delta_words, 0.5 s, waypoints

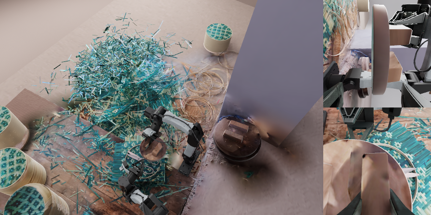R -84 1441 673, -42 67 -61, -84 -3 55, 25. L -118 1480 552, 55 0 83, 0 -100 0, 64. Camera 1751, 0 84 54, 100 0 0

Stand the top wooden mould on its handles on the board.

R near 1 tipaway 0 close 25 L right 35 up 3 away 57 tipaway 0 close 1
